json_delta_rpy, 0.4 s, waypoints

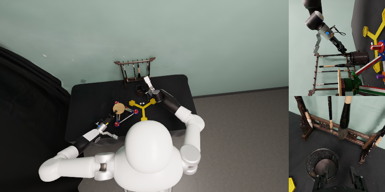R 645 -19 128, 70 36 -62, 46 -89 0, 47. L 396 237 181, 76 -66 0, 1 1 -100, 5. Camera 0 -2 1267, 44 0 -90, -5 -100 -2

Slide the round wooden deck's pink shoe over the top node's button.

{"right": {"position": {"x": -0.1, "y": 0.1, "z": 0.0}, "grip": 0.69}, "left": {"position": {"x": 6.1, "y": -5.6, "z": 1.0}, "rotation": {"roll": 0.0, "pitch": -0.1, "yaw": -0.1}, "grip": 0.00}}
